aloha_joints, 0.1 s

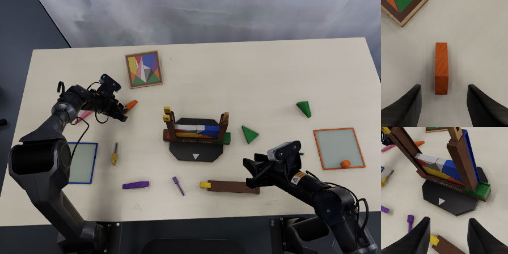R joints 16 41 -29 35 41 -18, 180 -157 224, 56 54 -63, 40 -84 -36, 33. L joints 9 116 -70 -37 38 74, 434 254 60, 34 -33 -88, -67 -74 2, 41. Camera 7 6 907, 37 0 -93, -3 -100 -1
[0.153, 2.021, -1.225, -0.644, 0.662, 1.283, 0.41, 0.282, 0.712, -0.498, 0.605, 0.722, -0.311, 0.34]

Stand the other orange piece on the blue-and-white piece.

[0.144, 2.042, -1.228, -0.661, 0.642, 1.299, 0.40, 0.282, 0.712, -0.498, 0.605, 0.722, -0.311, 0.34]
